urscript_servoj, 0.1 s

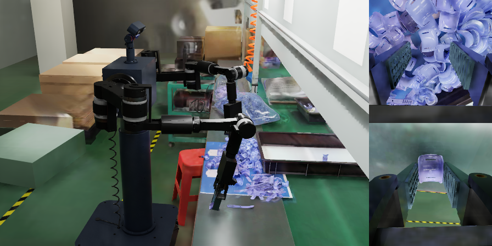R joints -3 41 -62 90 101 4, 488 -470 51, -23 -4 -97, 16 -99 0, 29. L joints -5 92 -46 90 -88 -9, 557 70 90, 11 -3 -99, 63 78 5, 48. Torso joints 81. Base. Camera 538 -1769 856, -12 93 -34, 99 13 0
servoj([-0.0463, 0.7238, -1.0817, 1.5732, 1.7652, 0.0719]) # right
rq_move(167) # right
servoj([-0.0844, 1.6083, -0.7996, 1.5700, -1.5296, -0.1572]) # left
rq_move(110) # left
set_torso([0.081])
set_base([0.000, 0.000, 0.0000])

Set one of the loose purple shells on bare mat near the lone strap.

servoj([-0.0463, 0.7231, -1.0797, 1.5732, 1.7671, 0.0719]) # right
rq_move(201) # right
servoj([-0.0420, 1.7361, -0.8802, 1.5750, -1.6556, -0.2758]) # left
rq_move(105) # left
set_base([0.000, 0.000, 0.0005])
